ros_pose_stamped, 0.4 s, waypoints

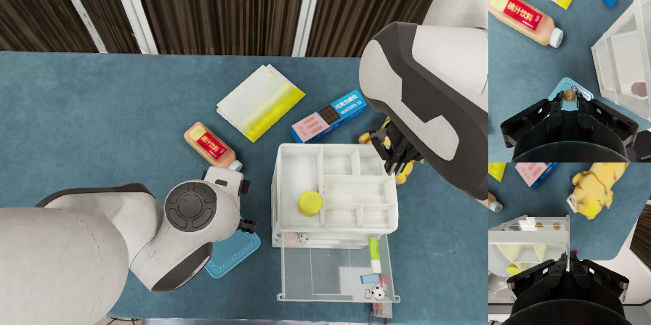R 445 -267 241, -35 -2 -94, 7 -100 0, 5. L 351 34 64, 15 -9 -98, -17 -98 7, 25. Camera 184 -22 852, 37 4 -93, 9 -100 -1
right_pose: {position: {x: 0.4448, y: -0.2670, z: 0.2409}, orientation: {x: 0.984, y: 0.035, z: -0.177, w: 0.004}}
right_gripper: {position: 0.0050}
left_pose: {position: {x: 0.3505, y: 0.0339, z: 0.0636}, orientation: {x: 0.992, y: -0.083, z: 0.081, w: 0.041}}
left_gripper: {position: 0.0250}

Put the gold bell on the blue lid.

right_pose: {position: {x: 0.4448, y: -0.2672, z: 0.2407}, orientation: {x: 0.983, y: 0.035, z: -0.178, w: 0.004}}
right_gripper: {position: 0.0000}
left_pose: {position: {x: 0.3534, y: 0.0320, z: 0.0484}, orientation: {x: 0.992, y: -0.083, z: 0.082, w: 0.040}}
left_gripper: {position: 0.0004}
